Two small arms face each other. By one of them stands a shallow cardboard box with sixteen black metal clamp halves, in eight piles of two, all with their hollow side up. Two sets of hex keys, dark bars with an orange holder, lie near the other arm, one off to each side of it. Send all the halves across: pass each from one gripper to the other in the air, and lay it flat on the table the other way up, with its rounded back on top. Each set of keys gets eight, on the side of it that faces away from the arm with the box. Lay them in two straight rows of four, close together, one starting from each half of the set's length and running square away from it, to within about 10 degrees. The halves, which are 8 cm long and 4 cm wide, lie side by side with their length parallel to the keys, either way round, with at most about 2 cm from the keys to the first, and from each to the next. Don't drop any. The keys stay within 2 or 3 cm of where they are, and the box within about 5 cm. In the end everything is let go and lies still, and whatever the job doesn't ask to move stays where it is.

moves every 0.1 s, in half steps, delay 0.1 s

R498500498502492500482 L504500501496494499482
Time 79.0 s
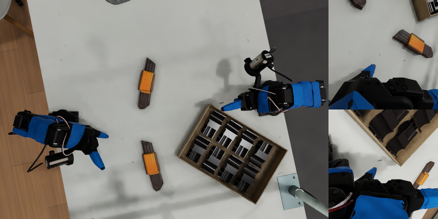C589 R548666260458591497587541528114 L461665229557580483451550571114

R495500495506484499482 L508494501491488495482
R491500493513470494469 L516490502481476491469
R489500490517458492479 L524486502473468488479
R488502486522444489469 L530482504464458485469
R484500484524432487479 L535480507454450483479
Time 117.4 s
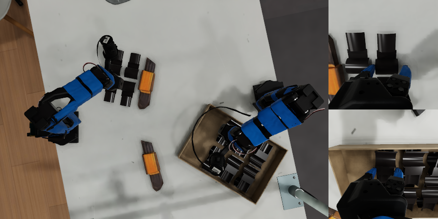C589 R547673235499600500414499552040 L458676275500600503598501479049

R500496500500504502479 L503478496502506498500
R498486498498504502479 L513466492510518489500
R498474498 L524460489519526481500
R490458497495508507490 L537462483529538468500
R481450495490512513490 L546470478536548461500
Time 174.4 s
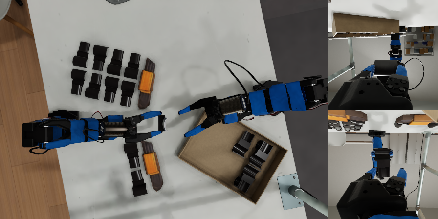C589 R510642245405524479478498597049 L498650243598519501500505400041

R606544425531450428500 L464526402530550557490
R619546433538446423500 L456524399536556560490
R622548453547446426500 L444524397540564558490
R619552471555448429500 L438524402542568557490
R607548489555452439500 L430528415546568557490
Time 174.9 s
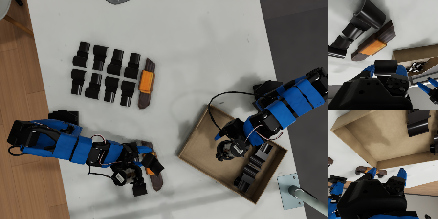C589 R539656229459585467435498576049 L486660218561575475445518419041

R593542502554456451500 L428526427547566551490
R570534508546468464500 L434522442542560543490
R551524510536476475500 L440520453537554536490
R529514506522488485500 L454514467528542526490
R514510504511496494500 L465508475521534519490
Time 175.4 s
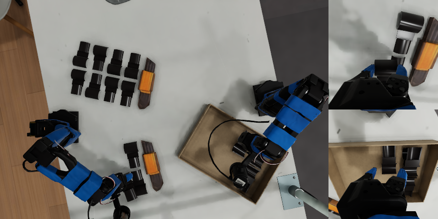C589 R557664229497600497415499552049 L468668202510599493406507466041

R506506503505498497500 L480502485511520510490
R506504503 L491500491502510502490
R504504503 L499498496
R506506503 L499498496
R506506503 L499498496
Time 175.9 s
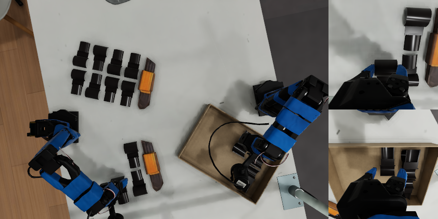C589 R558664229498600498414499551049 L465670200502600500403502476041

R504504503 L499498496
L499498496
hold
hold
hold
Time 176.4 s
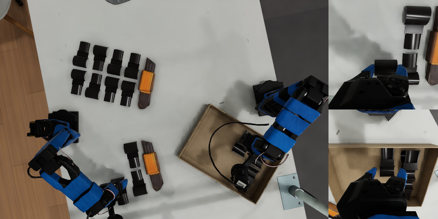C589 R558665229498600499414499550049 L465669199502600500403502478041

hold
R500508500 L502504502
R500518500 L501508504498500498490
R502532500 L501518508
R502540502 L499524508498502498490
R501540504 L501524504
R502538502 L504522503
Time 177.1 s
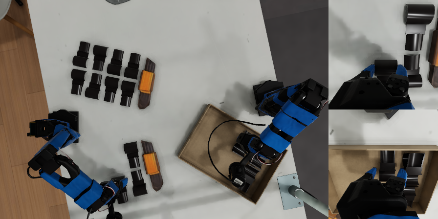C589 R559670229498600499413499550049 L465672200503600498402503480041

R504528501502502500495 L501518504
R508516499502500498495 L501514504
R507506497500500500491 L498508502500498500514
R505502497500502500494 L494504499500496500506
R502500498500502500475 L494502499
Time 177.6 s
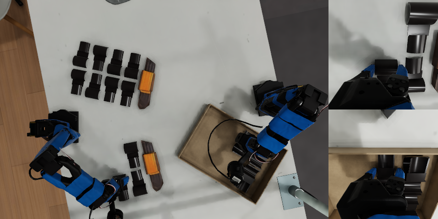C589 R560676229499600500414499550042 L465676200504600498402503480045

R502500500500500500478 L496500501
R500498500498500500480 L499488504
R500498500498500500480 L503478507500494500500
R500484498498500500480 L516464514491482493500
R498472498 L525454522482472485500
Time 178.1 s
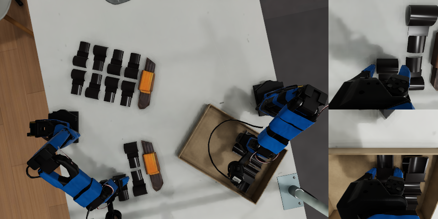C589 R560676229499600501414499551040 L465672200506600496403505478047

R497458495496502501490 L542450532470460473500
R493446493493502505490 L552456542465450466500
R475444488482510510490 L563452554456440457505
R460446482473516516490 L563450564453436451505
R432448480457528530490 L563444580452434442510
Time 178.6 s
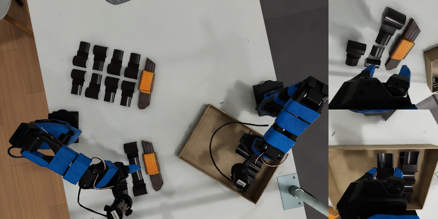C589 R560667229498600499414499552040 L477659208538589475421518442048

R410452481445536542490 L560442588454434439507
R383450497441546556490 L551444594457438437505
R370448515444552565490 L542444597461442436500
R362446542451554574490 L529454591468450443500
R361444564458556579490 L520462584475458448500
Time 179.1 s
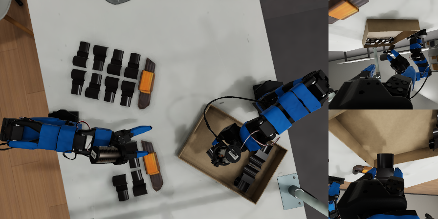C589 R534654226453581464439500579040 L492641232591538485479514403057

R376450585471554575490 L512470570482468459500
R389454593479550572490 L508478558487474468500
R418466587488542557490 L503490535491486480500
R440474578493534546490 L499502518495492493500
R464480549500520528490 L499506508
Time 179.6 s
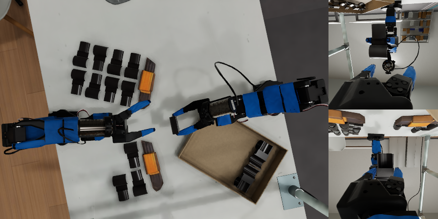C589 R503641248403520484483499599040 L495631249600499509509502400057

R482486528502510514490 L499506506
R492484511503504510490 L499506504
R495486507503502508490 L499506504
R497488506503502507490 L499508504
R497488506501502506490 L499508504
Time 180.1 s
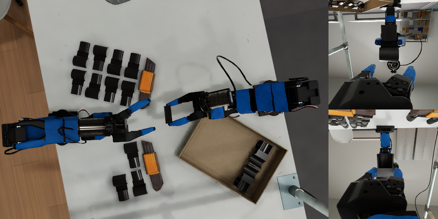C589 R500640252401512490490499599040 L495631249600499509509501400057

R497488506501502506490 L498504502
R497488506503502507490
R497490504
R498492502
R498496500
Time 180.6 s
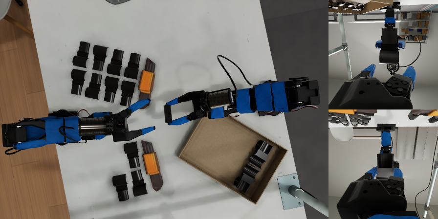C589 R500640253401510491490498600040 L495632249600500510510501400057

hold
hold
hold
L508496501502500498500
L516492502
L528494504504500501500
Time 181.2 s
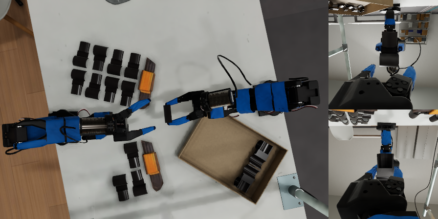C589 R500639253401510491491498600040 L495633249600501510510501400057

L536492505
L536498503
L532494503
L519494507502498498480
L508494511502496498480
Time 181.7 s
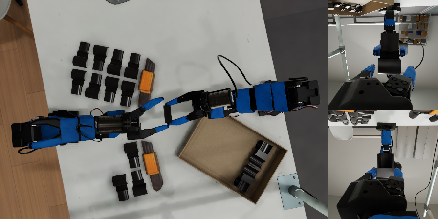C589 R499639253401510491491498600040 L503633251599502510510501401055

L503494508502496498466
L501496504502498498477
L502498502502500498477
L502498500502500500477
R500498502500500500514 L502496500
